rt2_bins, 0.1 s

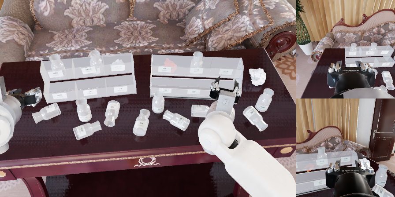R 690 -310 128, 92 -32 -23, -33 -95 1, 52. L 582 323 202, 84 7 -53, 9 -100 1, 54. Camera -3 -11 838, 65 -2 -76, -2 -100 1

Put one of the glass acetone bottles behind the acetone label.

0 115 112 122 128 128 115 123 128 128 128 128 128 128 121
